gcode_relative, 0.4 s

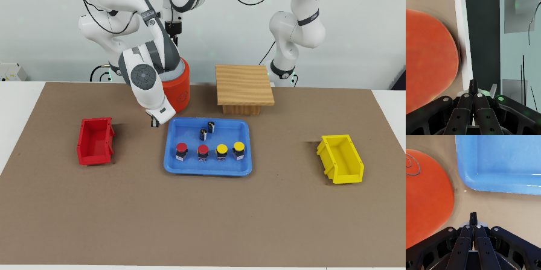R 403 -185 81, -35 0 -94, 93 -6 -35, 0. L 62 -140 102, 36 -1 -93, -93 7 -36, 0. Camera 1048 -46 873, -58 4 -82, 2 100 3

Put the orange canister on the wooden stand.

T1 G91 G1 X-7.4 Y1.5 Z-13.1 A0.0 B0.0 C0.0 S0.3
T2 G91 G1 X10.0 Y-2.9 Z-28.3 A0.0 B0.2 C0.1 S0.2
